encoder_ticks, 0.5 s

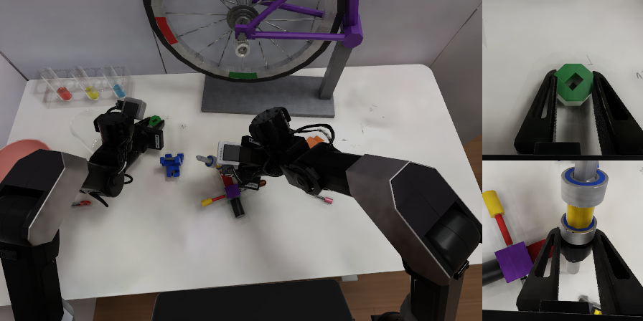R joints 37 120 -74 -2 22 -43, 359 11 81, 27 70 -66, 96 -14 24, 26. L joints -13 131 -59 -46 -4 3, 525 194 21, 83 -28 -48, -32 -95 0, 32. Camera 87 -3 696, 42 -3 -91, -7 -100 0
2464,3416,1206,2026,2298,1561,26,1896,3543,1376,1524,2004,2085,32

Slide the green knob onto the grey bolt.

2431,3296,1326,1984,2410,1403,0,1894,3463,1383,1588,1974,2100,0
